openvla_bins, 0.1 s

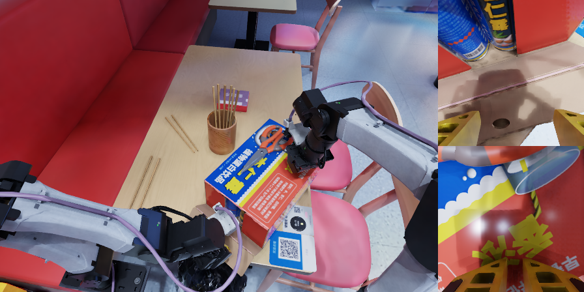R 218 57 704, -6 48 87, 95 -23 19, 12. L -3 237 658, 50 21 84, 56 66 -50, 59. Camera 725, 0 -65 -76

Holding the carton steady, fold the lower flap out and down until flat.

128 128 128 128 128 128 31 135 136 123 131 116 123 210
